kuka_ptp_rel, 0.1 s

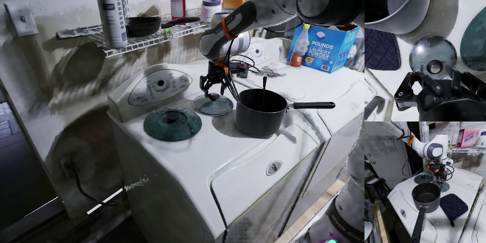R joints -9 27 -3 -103 0 132 7, 647 -131 55, 3 -1 -100, 31 95 0, 75. Camera 0 525 561, 65 -48 -58, -59 -80 0

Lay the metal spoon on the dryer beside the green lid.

PTP_REL {A1 0.67, A2 -4.01, A3 -0.57, A4 -3.16, A5 -2.43, A6 1.90, A7 3.18}
GRIP(74.7)
